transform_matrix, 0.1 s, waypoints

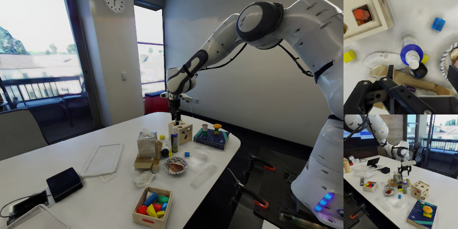R 681 -130 233, 0 -4 -100, -84 54 -2, 76. Camera 159 533 617, 60 -72 -36, -77 -63 -2
matrix: -0.538 -0.843 -0.004 0.681 -0.842 0.538 -0.043 -0.130 0.038 -0.019 -0.999 0.233; gripper: 0.076

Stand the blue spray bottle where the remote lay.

matrix: -0.511 -0.860 0.001 0.691 -0.860 0.511 -0.004 -0.126 0.003 -0.003 -1.000 0.203
